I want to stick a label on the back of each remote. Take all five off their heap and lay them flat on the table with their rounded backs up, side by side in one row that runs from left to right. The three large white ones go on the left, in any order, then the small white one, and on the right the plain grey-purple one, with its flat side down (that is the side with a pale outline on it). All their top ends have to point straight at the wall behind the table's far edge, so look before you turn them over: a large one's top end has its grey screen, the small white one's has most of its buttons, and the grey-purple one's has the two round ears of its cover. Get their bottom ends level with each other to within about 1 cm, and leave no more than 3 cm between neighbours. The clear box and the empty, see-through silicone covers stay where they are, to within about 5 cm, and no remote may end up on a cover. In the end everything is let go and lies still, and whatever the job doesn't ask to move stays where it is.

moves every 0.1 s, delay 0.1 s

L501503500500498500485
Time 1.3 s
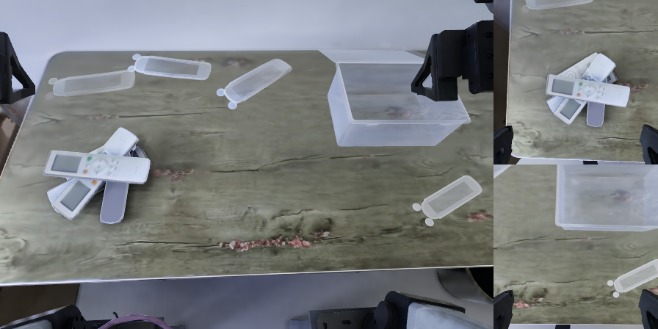C561 R565567317499590545600498506090 L425566310496589546600501507090

L501505500500496499485
L503512501500490498492
L505517501500485496500
L507522502500480495500
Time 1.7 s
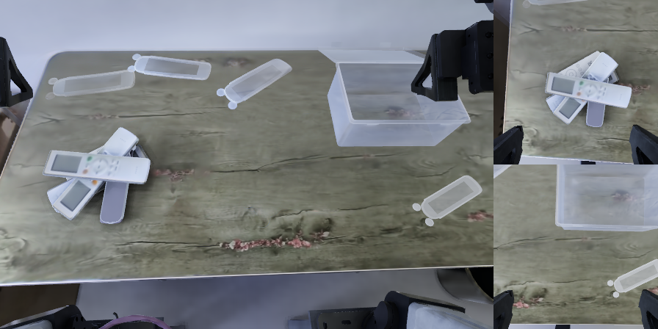C561 R565567317499590545600498506090 L427572311494590543599499515075

L506523503501475495500
L505524504502472495500
L504524504503470495500
L503524504503469495500
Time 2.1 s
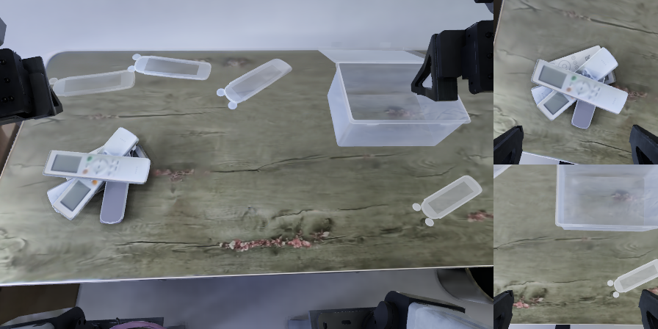C561 R565567317499590545600498506090 L430582311489592538593496537075

L503524504503468495500
L503524505503468495500
L503526504502468495500
L503528505501468495500
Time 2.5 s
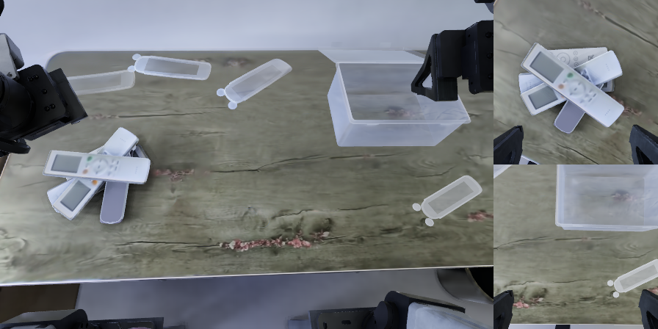C561 R565567317499590545600498506090 L432589312485592535581491558075

L503530504500468495500
L504531503500468495500
L504531502500468495500
L504531501500469495500
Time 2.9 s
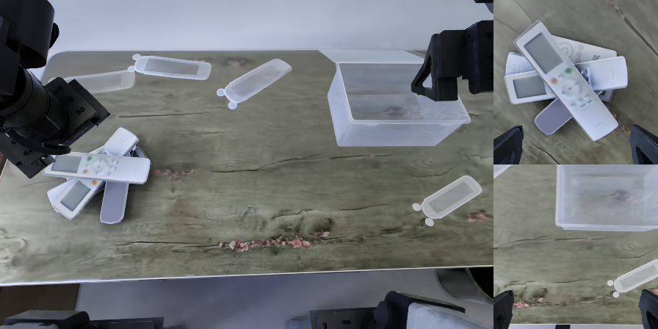C561 R565567317499590545600498506090 L435599313481594529561489578075

L504531501500469495500
L504529501500470496500
L504526500499473497500
L503522499499477497500
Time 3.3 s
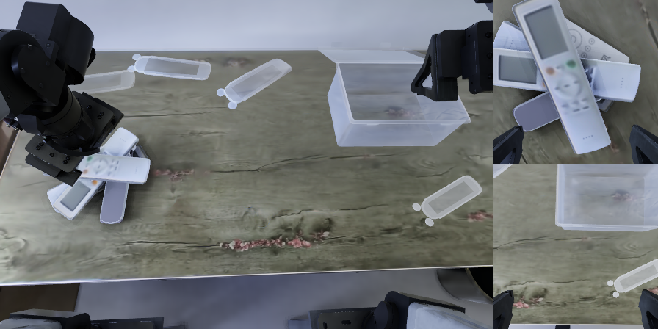C561 R565567317499590545600498506090 L437608315479595523538486592075

L500514497499484499500
L500512495499487499500
L500512495498488500500
L501514494497489500500
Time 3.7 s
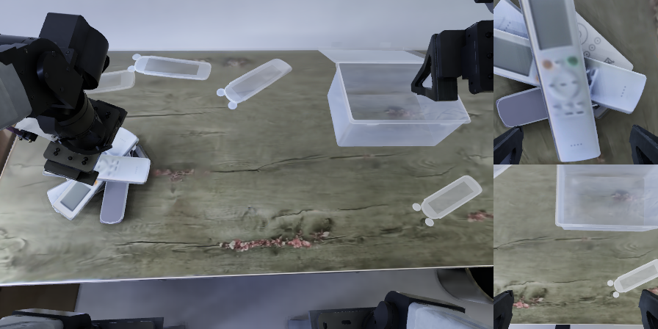C561 R565567317499590545600498506090 L438611316479595521523484596075

L501515493496490500500
L500513493496491500500
L500512493496491500500
L500512492496492500500
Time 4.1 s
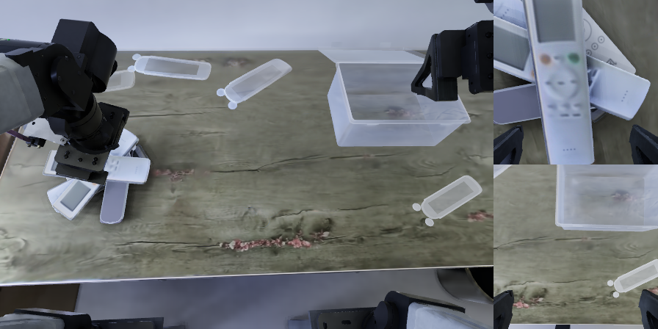C561 R565567317499590545600498506090 L438614317479596520516483597075

L500509492496494501500
L499507491496496501500
L499506491496498501500
L498505491496498502500
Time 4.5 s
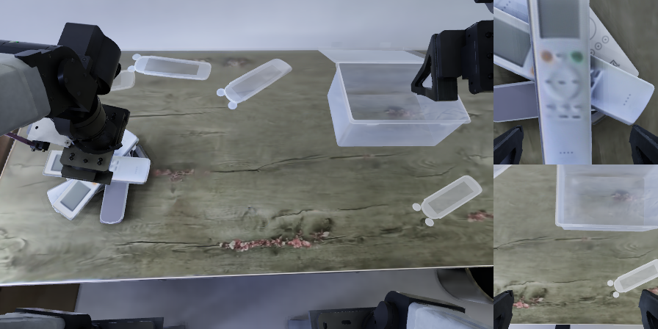C561 R565567317499590545600498506090 L439615317479596519512483598075

L498505491496499502500
L499505491496499502500
L498504491496499502500
L498503493496499501500
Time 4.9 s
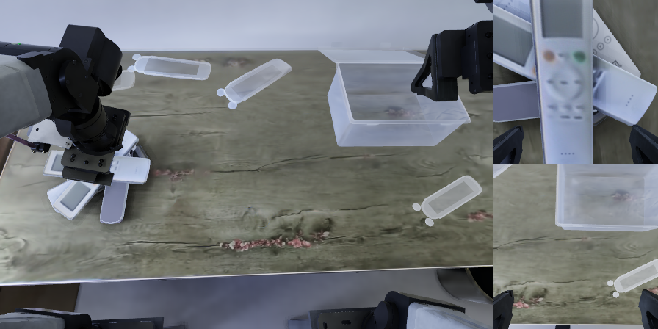C561 R565567317499590545600498506090 L439616316478596518511484598075

L498502495
L499501497
hold
hold
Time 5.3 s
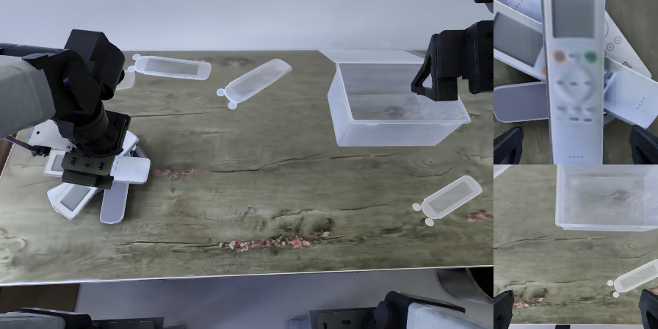C561 R565567317499590545600498506090 L438616315478596515511487599075

hold
hold
L500498501
L500498501
L500498502
L500499502
L500498502
L501498502
L501499502
L501499502
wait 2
L498505502
L496511502
L495518502501501501500
L493524501
